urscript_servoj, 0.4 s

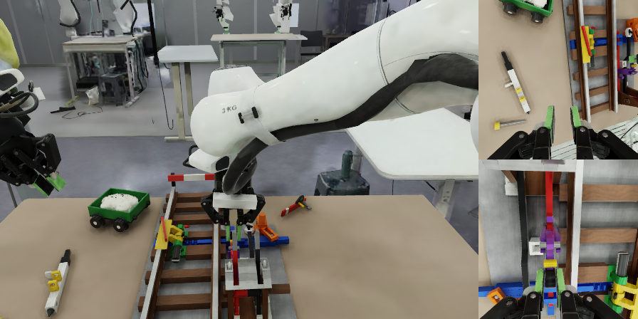R joints 27 22 11 -97 -1 114 -143, 504 -12 92, -10 0 -99, -5 100 0, 13. L joints -39 -36 33 -140 -4 125 -5, 450 316 239, 20 -40 -89, -1 -91 41, 20. Camera -108 -34 557, 90 1 -43, 1 -100 -1
servoj([0.4742, 0.3759, 0.1865, -1.6855, -0.0230, 1.9855, -2.5042]) # right
rq_move(216) # right
servoj([-0.6724, -0.6288, 0.5740, -2.4379, -0.0718, 2.1775, -0.0906]) # left
rq_move(194) # left

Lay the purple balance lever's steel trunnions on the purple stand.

servoj([0.4666, 0.4150, 0.1887, -1.6480, -0.0073, 1.9569, -2.5170]) # right
rq_move(254) # right
